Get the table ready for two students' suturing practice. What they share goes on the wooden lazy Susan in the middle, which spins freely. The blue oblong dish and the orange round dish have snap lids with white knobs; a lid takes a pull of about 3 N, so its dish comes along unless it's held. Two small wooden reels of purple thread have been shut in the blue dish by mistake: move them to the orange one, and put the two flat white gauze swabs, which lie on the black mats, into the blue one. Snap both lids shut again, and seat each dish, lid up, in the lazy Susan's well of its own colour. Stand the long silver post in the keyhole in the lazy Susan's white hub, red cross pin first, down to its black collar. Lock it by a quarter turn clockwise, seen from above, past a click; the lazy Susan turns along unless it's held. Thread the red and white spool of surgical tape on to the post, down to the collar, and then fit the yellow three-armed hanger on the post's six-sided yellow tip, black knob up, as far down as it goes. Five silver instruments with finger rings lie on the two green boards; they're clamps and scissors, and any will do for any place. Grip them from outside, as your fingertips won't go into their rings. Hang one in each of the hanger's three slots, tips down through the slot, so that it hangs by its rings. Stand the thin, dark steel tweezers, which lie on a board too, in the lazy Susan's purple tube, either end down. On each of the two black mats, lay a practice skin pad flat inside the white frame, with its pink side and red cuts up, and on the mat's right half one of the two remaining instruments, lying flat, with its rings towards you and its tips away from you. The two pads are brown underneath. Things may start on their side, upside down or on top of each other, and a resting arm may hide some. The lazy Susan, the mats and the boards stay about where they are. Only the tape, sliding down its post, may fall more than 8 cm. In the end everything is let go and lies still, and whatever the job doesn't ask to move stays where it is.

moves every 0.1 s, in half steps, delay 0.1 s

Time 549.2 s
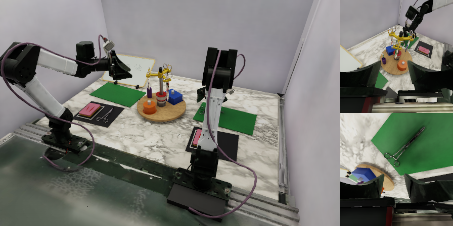C535 R544651475489595529543531415066 L456607486597507524525491404087

R514458522484550513500
R516458524484550513500
R516460524484550513500
R516460522482550514500
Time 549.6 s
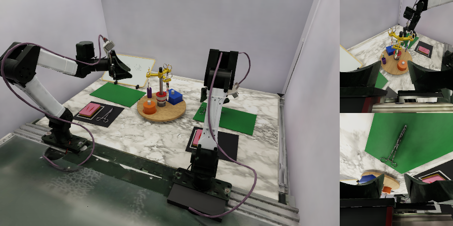C535 R547651474489598515522517404066 L456607486597507524525491404087

R516462522482548514500
R516466528486546514500
R515468535490544513500
R515476541498538510500
